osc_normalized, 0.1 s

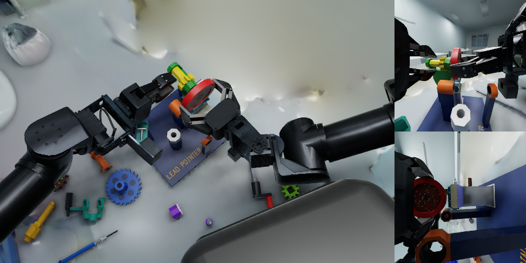R 428 -56 182, 91 34 -22, -34 94 3, 96. L 468 -1 198, 36 -88 -31, -10 30 -95, 30. Camera 164 42 907, 23 -9 -97, -36 -93 0

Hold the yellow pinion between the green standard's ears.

[0.000, 0.000, 0.000, 0.000, 0.000, 0.000, -0.32, 0.001, 0.003, -0.001, 0.000, 0.000, 0.000, 0.44]
